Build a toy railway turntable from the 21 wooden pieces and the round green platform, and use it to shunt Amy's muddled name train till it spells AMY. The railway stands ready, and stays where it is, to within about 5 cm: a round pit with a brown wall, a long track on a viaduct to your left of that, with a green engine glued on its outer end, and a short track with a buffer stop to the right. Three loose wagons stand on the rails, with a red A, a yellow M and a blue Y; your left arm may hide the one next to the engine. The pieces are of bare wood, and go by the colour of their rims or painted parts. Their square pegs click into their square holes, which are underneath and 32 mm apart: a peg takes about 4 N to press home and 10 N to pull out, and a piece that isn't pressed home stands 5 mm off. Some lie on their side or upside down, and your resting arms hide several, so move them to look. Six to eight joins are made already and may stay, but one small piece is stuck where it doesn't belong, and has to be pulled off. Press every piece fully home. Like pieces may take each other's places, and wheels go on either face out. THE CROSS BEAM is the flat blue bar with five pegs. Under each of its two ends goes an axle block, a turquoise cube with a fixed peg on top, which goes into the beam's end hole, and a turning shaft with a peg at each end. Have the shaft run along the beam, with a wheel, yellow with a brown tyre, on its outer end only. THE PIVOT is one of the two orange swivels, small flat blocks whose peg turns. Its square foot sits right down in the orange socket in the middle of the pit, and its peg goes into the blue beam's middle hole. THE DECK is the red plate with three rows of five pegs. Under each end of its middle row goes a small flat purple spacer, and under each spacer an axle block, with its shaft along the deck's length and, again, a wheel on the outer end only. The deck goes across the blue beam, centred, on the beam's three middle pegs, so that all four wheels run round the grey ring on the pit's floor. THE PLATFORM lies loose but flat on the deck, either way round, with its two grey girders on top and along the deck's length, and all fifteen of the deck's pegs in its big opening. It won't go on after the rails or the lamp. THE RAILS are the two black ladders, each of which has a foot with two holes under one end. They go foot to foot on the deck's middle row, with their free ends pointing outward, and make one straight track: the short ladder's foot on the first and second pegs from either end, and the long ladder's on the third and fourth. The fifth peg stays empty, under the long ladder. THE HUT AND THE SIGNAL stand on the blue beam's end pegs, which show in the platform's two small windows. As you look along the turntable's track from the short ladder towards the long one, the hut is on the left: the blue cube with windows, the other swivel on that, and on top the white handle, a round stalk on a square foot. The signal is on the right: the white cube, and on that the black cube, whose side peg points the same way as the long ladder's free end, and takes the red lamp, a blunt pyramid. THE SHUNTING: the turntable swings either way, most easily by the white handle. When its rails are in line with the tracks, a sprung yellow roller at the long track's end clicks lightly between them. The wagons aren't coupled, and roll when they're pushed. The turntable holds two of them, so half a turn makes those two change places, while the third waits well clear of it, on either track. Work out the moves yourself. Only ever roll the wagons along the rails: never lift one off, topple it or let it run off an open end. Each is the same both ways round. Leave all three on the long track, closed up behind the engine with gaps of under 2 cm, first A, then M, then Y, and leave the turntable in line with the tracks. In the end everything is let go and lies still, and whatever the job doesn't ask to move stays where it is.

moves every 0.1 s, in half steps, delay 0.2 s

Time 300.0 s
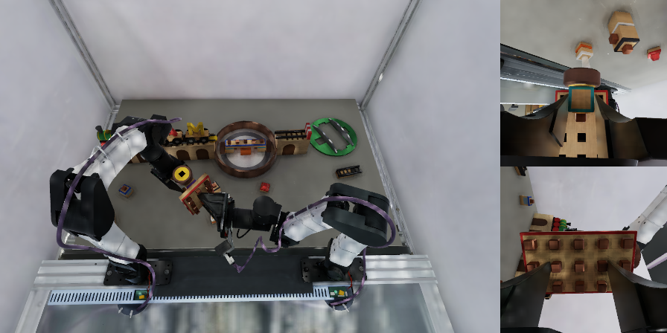C558 R465677328400497509501402482077 L453692346536592487565485575032

L504496478491500499490
L499500477492500500490
L497506478492502500490
L499510484492500500490
L502514487492500500490
L505510490494500500490
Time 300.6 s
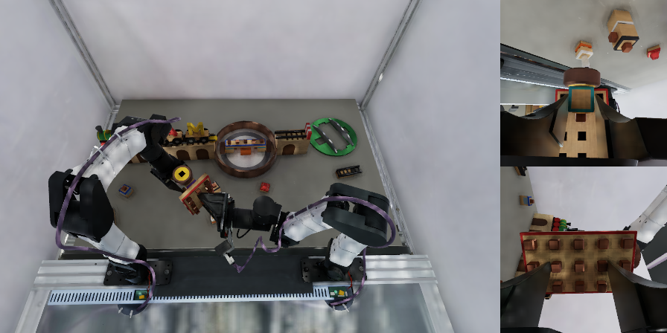C558 R465677328400497509501402482077 L453691346536592488565485575032

L509508495493500498490
L510504491493500498490
L509498489493500498490
L511500480489500497490
L513502473486502496490
L510502472486502496490
L512500471484502495490
L511500469484500495490
L509502476486500496490
L507504481491500499490
L504506486494500500490
L502508493496498501490
L500510494
L500510494
L501510491
L501508491
L501508491
L501508491
L500508492
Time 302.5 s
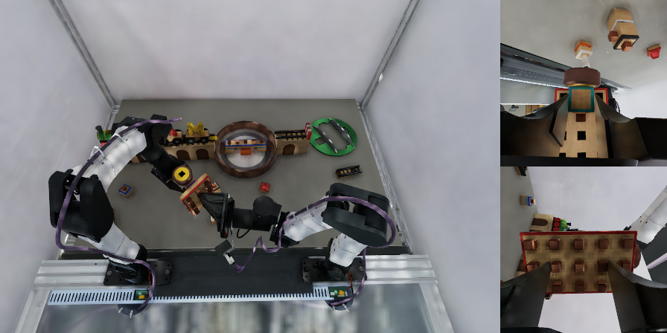C558 R465678328400497509501402482077 L453691346536592487564485575032

L500504494
R500496500 L500502494
R500494500 L503500495
R500494500 L503500495
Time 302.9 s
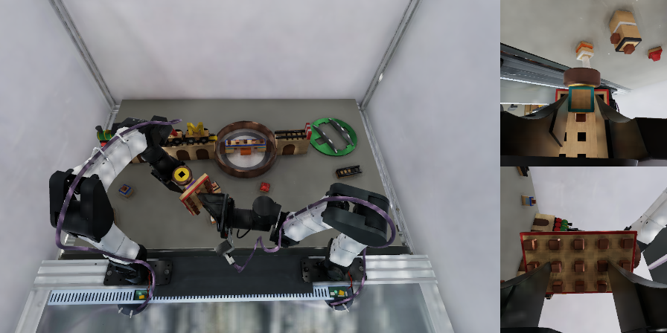C558 R465678328400498509500402482077 L453692345536592487564486575032

R500494500 L503500495
R500494500 L501500496
R500494500 L501500496
R500494500 L501500496
R500494500 L501498496
R500494500 L501498496
R501494502 L501498496
R501494502 L501498496
R501494502 L494500502498498501490
R500494500 L489500505500494500490
R500496500 L484500509500492500490
L481500512500490500490
L478498515500488500490
L479498515502490499490
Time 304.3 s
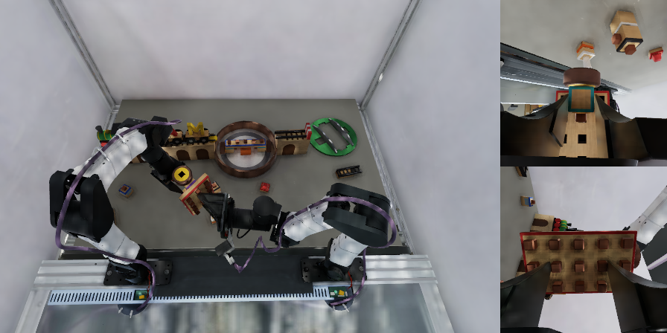C558 R465677328400497508501402482077 L452693345536592486564487576032

R498504501 L483498514502492499490
R498506501 L489498512502494499490
R498506501 L491500511
R499506503 L493502511501496497490
